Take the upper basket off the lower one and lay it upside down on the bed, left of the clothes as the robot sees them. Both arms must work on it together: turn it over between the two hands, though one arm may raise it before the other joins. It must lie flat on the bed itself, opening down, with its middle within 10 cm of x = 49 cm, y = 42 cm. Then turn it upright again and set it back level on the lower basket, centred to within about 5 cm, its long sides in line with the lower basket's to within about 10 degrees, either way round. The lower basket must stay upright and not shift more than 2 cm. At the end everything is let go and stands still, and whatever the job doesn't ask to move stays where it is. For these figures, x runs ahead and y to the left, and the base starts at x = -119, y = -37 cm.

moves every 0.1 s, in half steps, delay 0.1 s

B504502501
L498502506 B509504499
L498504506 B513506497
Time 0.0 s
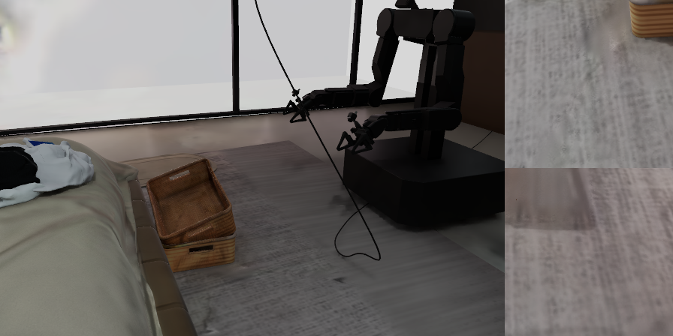C520 R542631789417554485471483594099e651607830 L588631655424554462465516592099e700607689

R499498497 L498504506 B517508497
R499498497 L498504506 B518509497
R498496499 L498504506 B518510497
L499504504 B518510497
L500502500 B518510497
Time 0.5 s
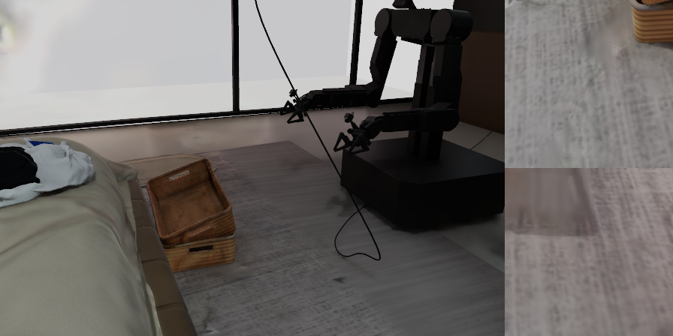C520 R538631786417554485472483594099e648607827 L583631651424554463466516593099e696607686

B518510496
B518510496
B519510496
B519509497
B519509497
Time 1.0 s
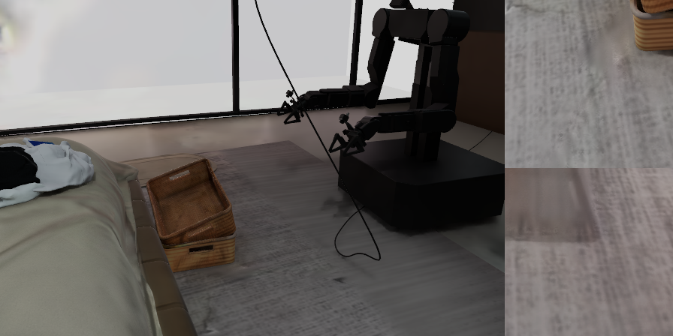C520 R533631783417554486472483595099e644607822 L578631648424554464467516593099e690607681

B518509496
B518510496
B518510496
B518510497
B518510497
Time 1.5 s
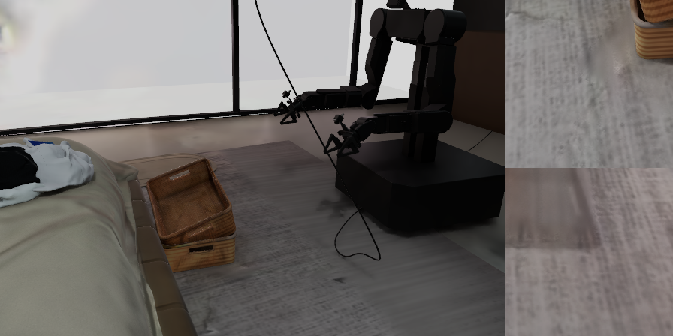C520 R529631780417554487473483595099e640607819 L573631645424554464467516593099e686607677

B518509496
B518509496
B518509496
B518510496
B518510497
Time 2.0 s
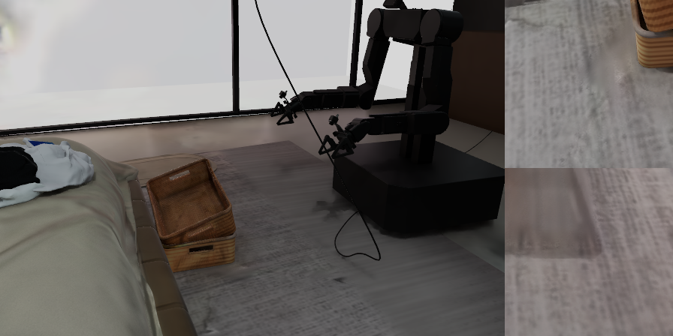C520 R525631777417554487474483595099e636607815 L567631642423554465468516594099e680607673

B519510497
B519510497
B519509496
B518509496
B518509496
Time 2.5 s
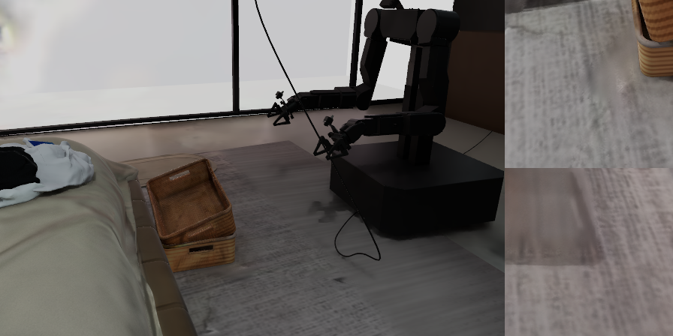C520 R520631775417554488475483595099e632607811 L561631639423554466469516594099e675607669

B518510496
B518510497
B518510497
B518510497
B518510496
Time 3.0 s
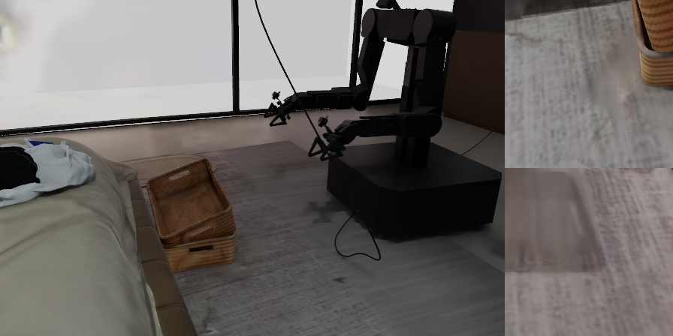C520 R516631772417554489476483595099e628607808 L556631635423554466470516594099e670607665

B518509496
B518509496
B518509496
B518510496
B518510497
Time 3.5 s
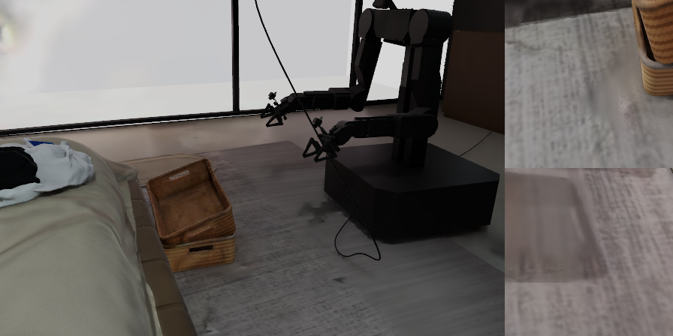C520 R512631769417554490477483596099e624607804 L550631633422554467471516594099e664607661

B519510497
B519510497
B519510496
B518510496
B518509496
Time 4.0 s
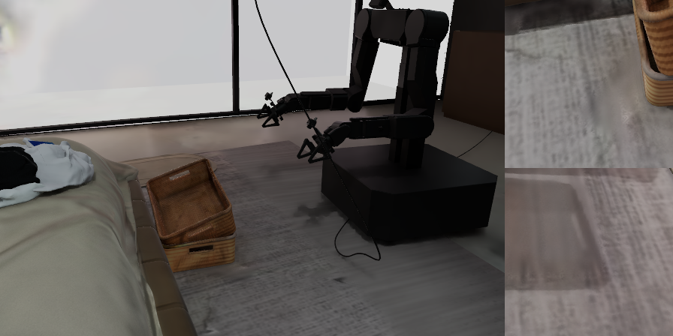C520 R507631767417554490477483596099e620607801 L545631630422554468472516595099e659607657

B518509496
B518509496
B518509496
B518510497
B518510497
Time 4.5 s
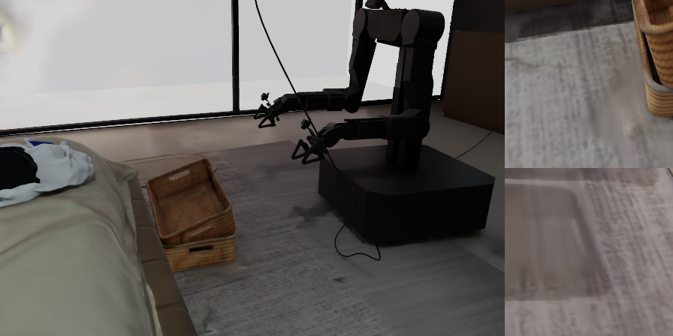C520 R504631765416554491478483596099e616607798 L540631627422554468472516595099e654607654

B518510497
B518510496
B518510496
B518510496
B518509496
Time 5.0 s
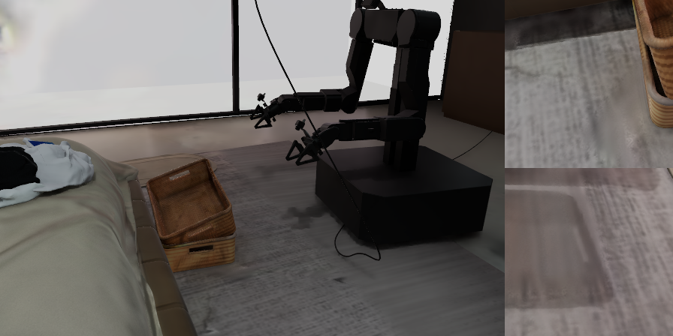C520 R499631762416554492479483596099e612607794 L534631624422554469473516595099e648607649

B519509496
B519509497
B519510497
B518510496
B518510496
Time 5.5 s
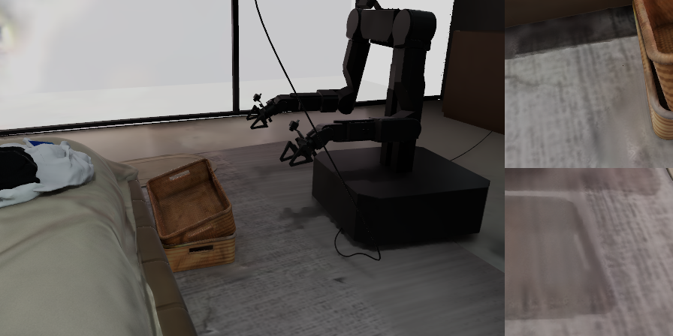C520 R494631759416554492480483596099e608607790 L528631621421554470474516595099e643607646

B518510497
B518510497
B518510497
B518509496
B518509496
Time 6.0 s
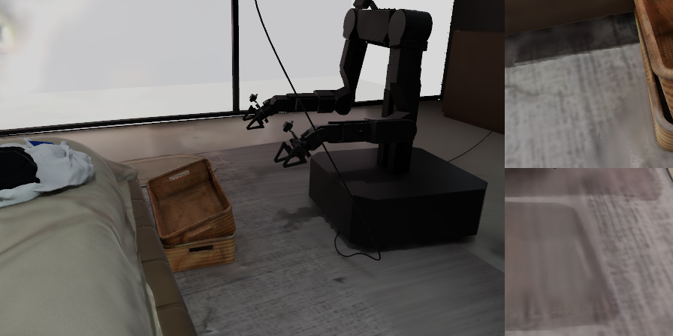C520 R490631757416554493481483597099e604607787 L523631619421554470475516595099e638607642

B518509496
B518509496
B518510497
B518510497
B518510496
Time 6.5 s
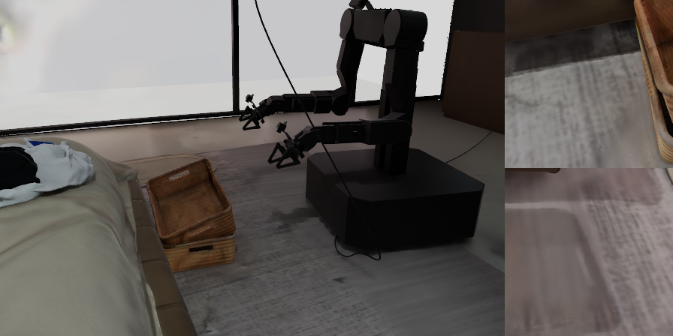C520 R486631755416554494482483597099e600607784 L517631616421554471476516596099e633607639

B518510496
B518510496
B518510496
B518510497
B518509497
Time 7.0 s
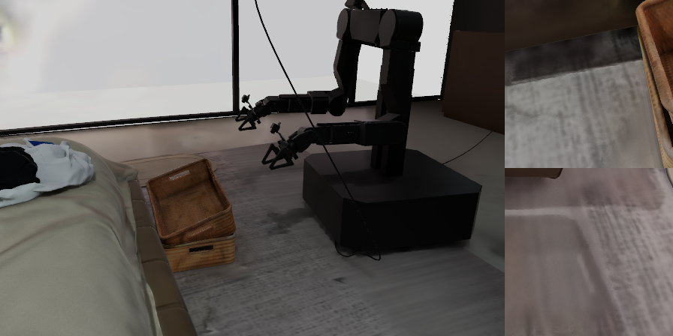C520 R482631753416554495483483597099e596607780 L511631614421554472477516596099e627607635

B519509496
B518509496
B518510496
B518510496
B518510497
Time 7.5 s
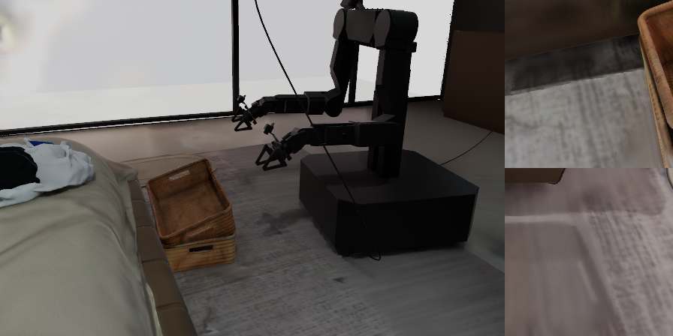C520 R477631750416554495484483597099e591607777 L505631611420554473477516596099e621607631

B518510497
B519510496
B518510496
B518509496
B518509496
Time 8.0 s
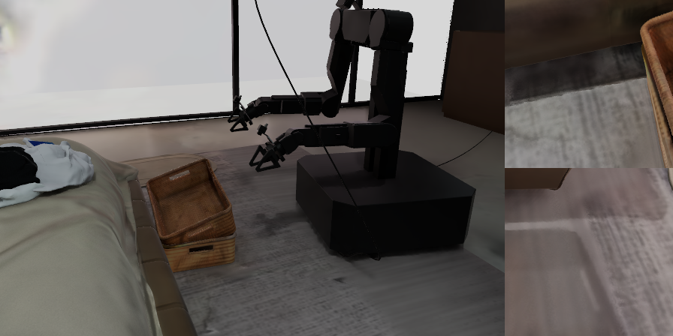C520 R472631748416554496484483597099e587607774 L499631608420554473478516596099e616607628

B518509497
B518510497
B518510497
B518510496
B518510496
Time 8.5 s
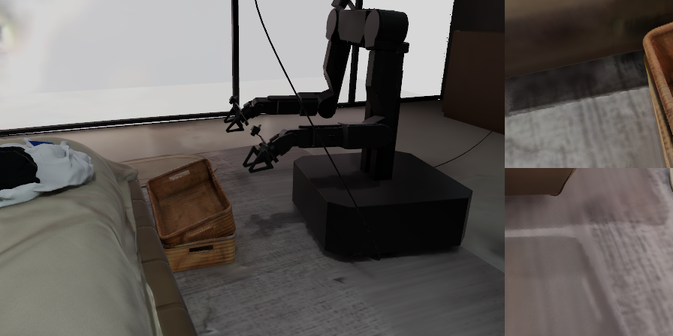C520 R468631746416554497485483597099e582607770 L494631606420554474479516597099e610607624

B518510496
B518510496
B518509496
B519509497
B519509497
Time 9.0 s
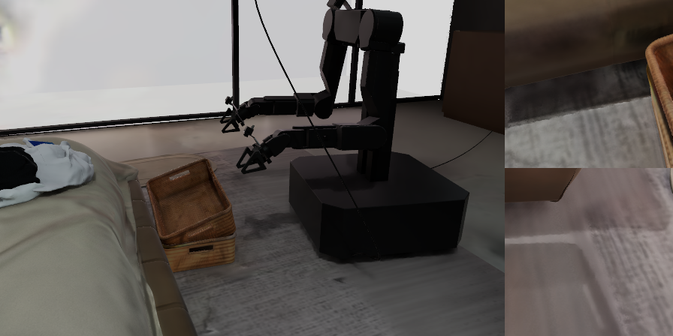C520 R463631743416554498486483597099e578607767 L488631604420554475480516597099e604607621

B518510497
B518510496
B518510496
B518510496
B518510496
